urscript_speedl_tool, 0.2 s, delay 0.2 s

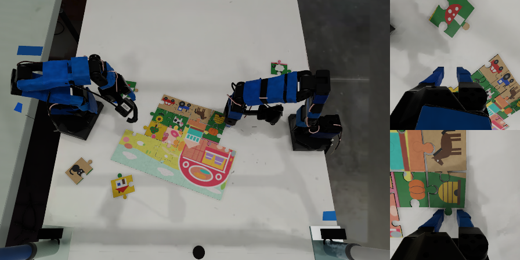R 109 621 282, -1 100 1, 35 0 94, 17. L -175 579 322, 20 98 5, 85 -20 48, 17. Camera 636, 1 93 37, 100 -1 0

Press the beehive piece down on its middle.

speedl(in_tool([0.034, 0.014, -0.026, 0.01, 0.10, -0.45]), a=5) # right
rq_move(217) # right
speedl(in_tool([0.000, 0.000, 0.000, 0.00, 0.00, 0.00]), a=5) # left
rq_move(216) # left
